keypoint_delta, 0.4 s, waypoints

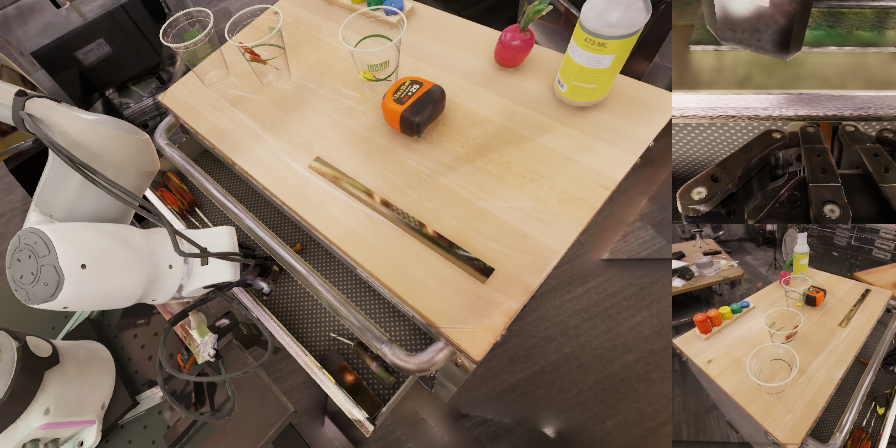R -215 556 239, 32 89 32, -71 0 70, 9. Camera 451, -18 86 47, 98 20 0

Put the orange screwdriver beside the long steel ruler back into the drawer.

R500500500511501489489501510
